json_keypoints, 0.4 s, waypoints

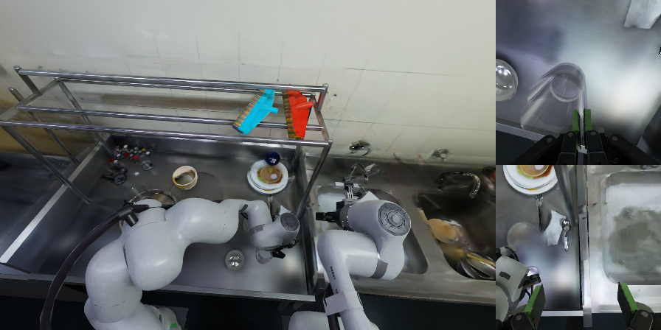R 348 -351 398, 48 1 -88, 1 -100 0, 87. L 325 -162 104, 9 6 -99, 30 -95 -3, 7. Camera -40 -49 1096, 67 3 -74, 6 -100 2
{"right": {"points": [290.8, -352.2, 503.2, 347.8, -297.7, 398.0, 348.6, -405.2, 397.7]}, "left": {"points": [313.9, -169.3, 222.9, 328.7, -175.0, 103.2, 320.6, -149.0, 104.1]}}

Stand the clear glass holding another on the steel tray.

{"right": {"points": [290.8, -352.2, 503.2, 347.8, -297.6, 398.0, 348.6, -405.2, 397.7]}, "left": {"points": [312.9, -164.2, 230.2, 327.1, -165.5, 110.6, 321.0, -146.4, 111.3]}}
